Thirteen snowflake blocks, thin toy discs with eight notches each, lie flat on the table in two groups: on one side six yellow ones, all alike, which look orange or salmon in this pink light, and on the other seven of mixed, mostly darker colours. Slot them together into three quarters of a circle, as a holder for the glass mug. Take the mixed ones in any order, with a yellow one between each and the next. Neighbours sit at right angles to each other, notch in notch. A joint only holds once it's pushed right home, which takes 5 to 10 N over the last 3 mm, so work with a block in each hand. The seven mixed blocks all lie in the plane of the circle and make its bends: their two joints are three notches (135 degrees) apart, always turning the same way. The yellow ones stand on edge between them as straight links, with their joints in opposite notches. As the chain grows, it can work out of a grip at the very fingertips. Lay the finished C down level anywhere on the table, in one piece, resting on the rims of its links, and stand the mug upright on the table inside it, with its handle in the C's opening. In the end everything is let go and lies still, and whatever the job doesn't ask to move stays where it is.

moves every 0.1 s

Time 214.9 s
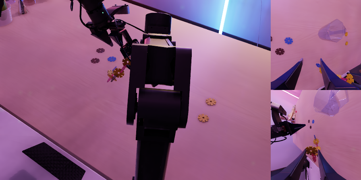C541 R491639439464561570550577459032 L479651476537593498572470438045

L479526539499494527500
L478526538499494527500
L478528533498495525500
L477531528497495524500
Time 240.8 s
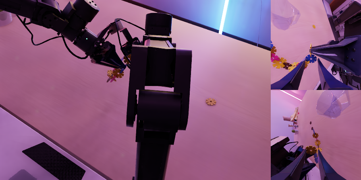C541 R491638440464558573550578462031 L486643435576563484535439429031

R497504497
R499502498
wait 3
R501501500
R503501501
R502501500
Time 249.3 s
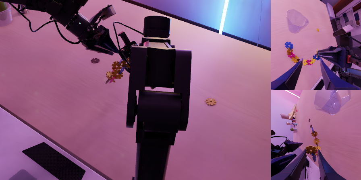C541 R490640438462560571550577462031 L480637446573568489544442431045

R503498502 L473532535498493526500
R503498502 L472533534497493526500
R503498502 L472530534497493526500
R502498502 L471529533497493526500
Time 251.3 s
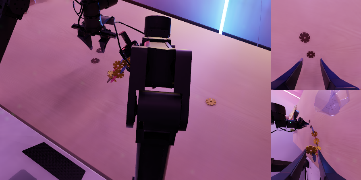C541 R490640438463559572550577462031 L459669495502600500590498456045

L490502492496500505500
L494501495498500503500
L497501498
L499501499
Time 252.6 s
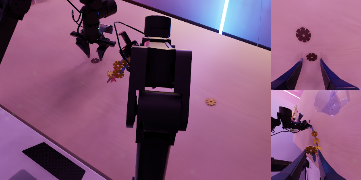C541 R490640438463559572550577462031 L457677493499600498590500456045

L500510500
L501507501
L501504501
L501504501
L501504501
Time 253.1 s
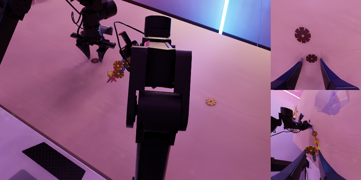C541 R490640438463559572550577462031 L457678493499600498590500456045

L501504501500500500460
L501504501500500500460
L499504500500500501468
L499503500500500501469
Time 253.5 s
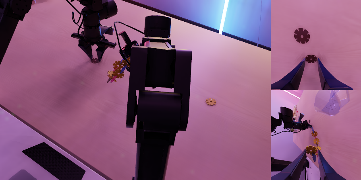C541 R490640438463559572550577462031 L458678493499600498590500456031

L499503500500500501469
L499503500500500501469
L499491500
L499479500
L505468491498498496490
L511462483496496490490
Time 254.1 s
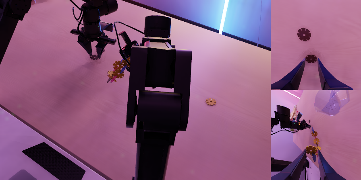C541 R490640438463559572550577462031 L458672492500600497590499457031

L520461474494494484490
L524464470493493482490
L526467468492492481490
L527466468493492480490
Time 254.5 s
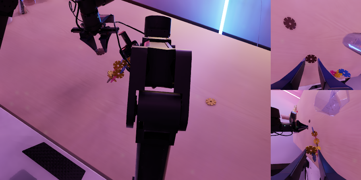C541 R490640438463559572550577462031 L466661482521597491591477466031

L527465469493492479490
L527465469493492479490
L527465470493492479490
L528464470493492479490
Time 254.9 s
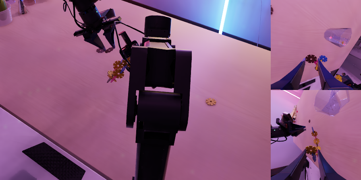C541 R490640438463559572550577462031 L475651471544589487586455477031

L528463470492492479490
L528464470492492479490
L527464471493492480490
L526464472494493481490
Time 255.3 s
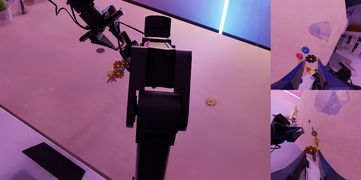C541 R490640438463559572550577462031 L484641460563576486576435490031

L524465474495495485490
L523467475496496487490
L521476477496497490490
L518483481497497492490
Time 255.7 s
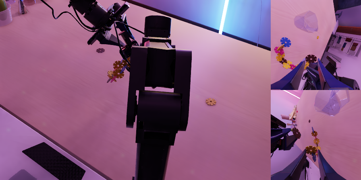C541 R490640438463559572550577462031 L492633451573567486567426497031

L512489488498498494490
L508495491500499496490
L506498493500500497490
L506499493
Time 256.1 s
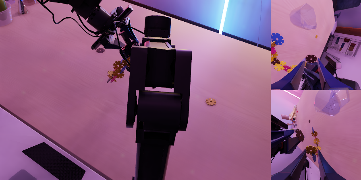C541 R490640438463559572550577462031 L495634448574565486566425499031

L506499495
L504498497
L501498496
L499498494
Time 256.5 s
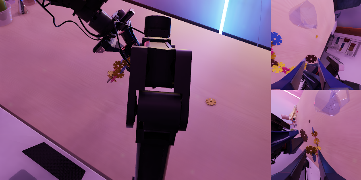C541 R490640438463559572550577462031 L495637447574566486566425499031

L498497493
L499494494501500497490
L500492497501500496490
L501491498501500497490
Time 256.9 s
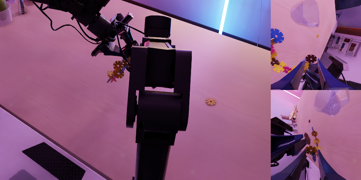C541 R490640438463559572550577462031 L494638445574566486566425499031

L501490499500500497490
L501491499
L501490498500501497490
L501491498500501497490
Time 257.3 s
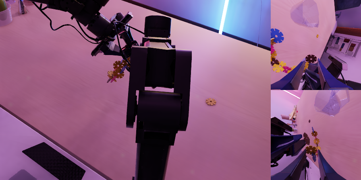C541 R490640438463559572550577462031 L494637445575565487566425499031

L501493498
L501495499
L501497499
hold
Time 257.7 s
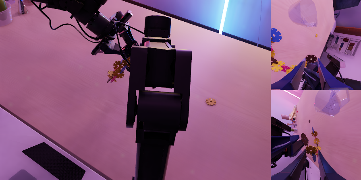C541 R490640438463559572550577462032 L494636445576564486564424499031

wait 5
L499500499
L498500497
L497501496
L497504496
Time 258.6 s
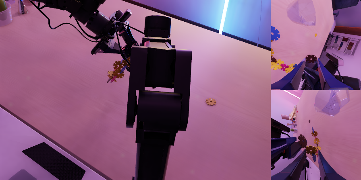C541 R490640438463559572550577462032 L494635444576563486564423498031

L497506497
L497505498
L497504499
L497505498
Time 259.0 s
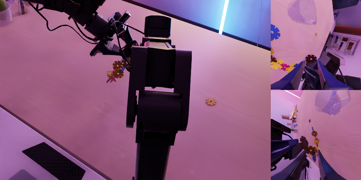C541 R490640438463559571550578462032 L494635443576563486563423498031

L497505498
L498505498
L498505499
L498505499
L498504499
L498504499
L498504499
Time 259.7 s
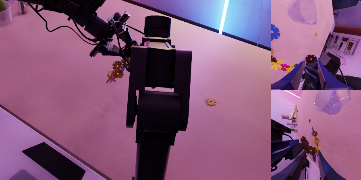C541 R490640438463559571550578462032 L493636443577563486563423498031

L498504499
L498503499
hold
hold
L500501502
L499501503
L499501502
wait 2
L499502500
L498502499
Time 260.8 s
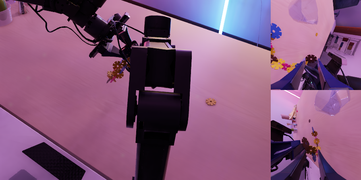C541 R490640438463559571550577462032 L493637443576563486564423499031

L498503498
L499502498
hold
hold
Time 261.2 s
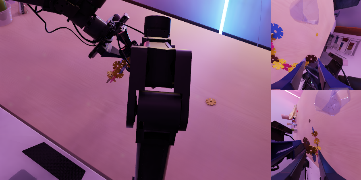C541 R490640438463559571550578462032 L492637443576563486564423499031

hold
R502496503501501500490 L497504496499501501490
R504493506502501500490 L495508494499501502490
R506489509504502499490 L494511491498502504490
R508485511506503499490 L493515489497502506490
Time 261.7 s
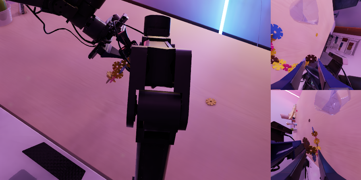C541 R490640438463560571550577461032 L492637443577563487563422498031

R508485511506503499490 L493514489496503506490
R507486511506503499490 L493514489496503506490
R507486511507503499490 L492514489496503506490
R507486511507502499490 L492513489496503506490
R507486511507502499490 L492514489496503506490
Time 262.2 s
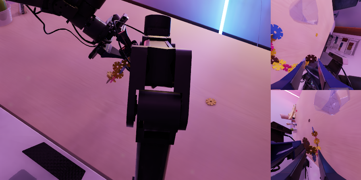C541 R490640438462560571550577461032 L492637443577563487563422498031

R507486511507502499490 L492514490496503506490
R506487511506503499490 L493512490496503505490
R506487510506503498490 L493512490496503505490
R506488509506502498490 L493512490496503505490
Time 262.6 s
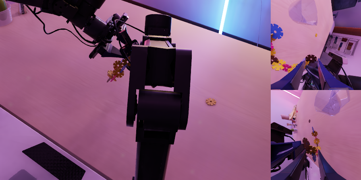C541 R490639439463560571550578461032 L493637443578562488562422498031

R505489508505502499490 L492513489496503506490
R504490507505501499490 L492513488495503506490
R504490507505501499490 L492513488495503506490
R503491506504501499490 L491514488495503506490
R503491506504501499490 L491514488495503506490
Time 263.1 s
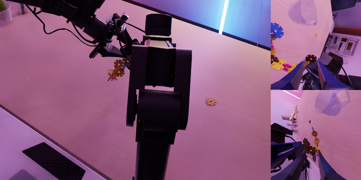C541 R491639439463559572550578461032 L493636443578562488562421498031

R503491506504501499490 L491514488495503506490
R503492505504501499490 L491514488495503507490
R495506496499499500490 L498502498498501502490
R487519486494497501490 L505489508500499498490
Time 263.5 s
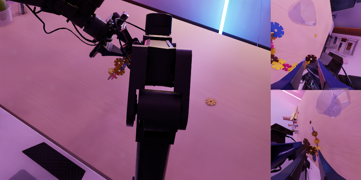C541 R491638440464558573550578463032 L493636444578562488562422498031

R487520484492497501490 L505490507500500498490
R488520483491496502490 L505491506501500497490
R490520483490496503490 L505491505502499496490
R490520483490496503490 L505491505502499496490
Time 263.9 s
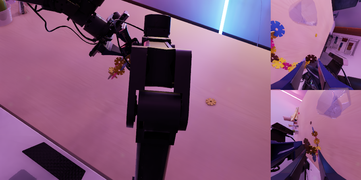C541 R491638440465557574550578464032 L493636444577563487563422498031

R490518484491496502490 L504493504501499497490
R490516485492496502490 L504495503
R491514487493497502490 L502497501500500499490
R492512489494497502490 L501500500
R493510490495497502490 L500502498499501500490
R494508491495498501490 L499503497499501501490
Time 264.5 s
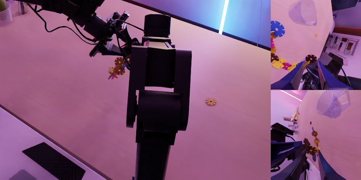C541 R491638440465557574550578463032 L493636444577562487563422498031

R494507492495498502490 L498504496
R495507493495498502490 L497504495
R495507492495497502490 L497504495
R494507493496497501490 L498504496
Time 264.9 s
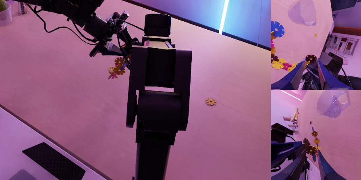C541 R491638440465557574550578463032 L493636444578562487562421498031

R494508493496498501490 L498504496
R494508493496498501490 L498504496
R494508493496498501490 L498503497
R495507494497498501490 L499502497
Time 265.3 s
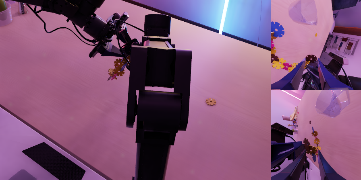C541 R491639439464558573550578462032 L493636443577562487563422498031

R496505495497498501490 L500501498
R497504496
R498503497
R499502499
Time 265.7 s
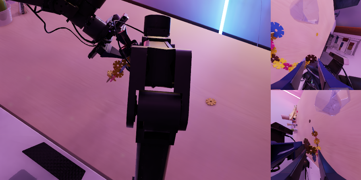C541 R490639438463559571550577461032 L492637443576564486564423499031

R499502499
R499501499 L501499501
L501498501
L501498501
L501498501
L501498501
R499500500500500500514 L501498502
R499501500500500500514 L501498502
R499501500500500500513 L501498501
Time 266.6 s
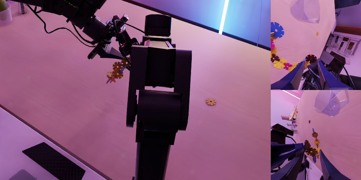C541 R491639439464560572550577461043 L492637442576564485564423499031

R498502498 L502498503
R498501498 L501498502
R498501498 L501498502
R498501498 L501498502
R502495491 L501498501
R506489483 L501498501
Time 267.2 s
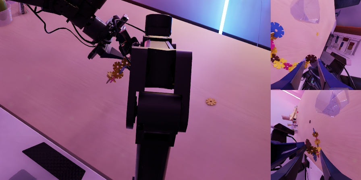C541 R491637438464558573550578462044 L492637442576564485564423499031

R521495482494500498500 L501498502
R533506485488499494500 L501499503
R544521491481499491500 L499500500506504498490
R546532492477498490500 L498501498512509496490
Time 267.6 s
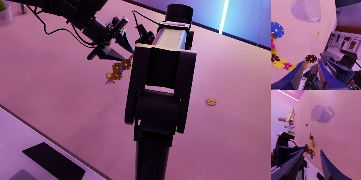C541 R505636437469567568555570456045 L491639441574565484565424494031

R547536491474497489500 L497500497516512495490
R548534490474497489500 L498497497517513494490
R548533489475497489500 L499497497517513494490
R547534488474497490500 L499498497517513494490
